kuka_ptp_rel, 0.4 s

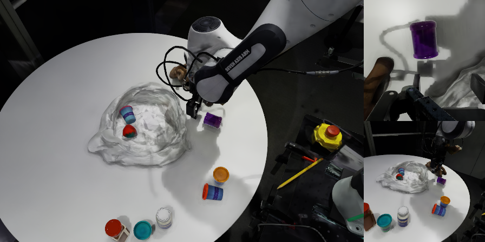R joints -5 22 0 -129 0 152 -6, 536 -39 97, -1 1 -100, -2 100 1, 72. Camera 304 468 866, 28 -47 -84, -86 -51 0

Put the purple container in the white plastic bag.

PTP_REL {A1 -1.70, A2 -1.31, A3 0.26, A4 -3.77, A5 -0.24, A6 2.25, A7 -3.71}
GRIP(71.8)
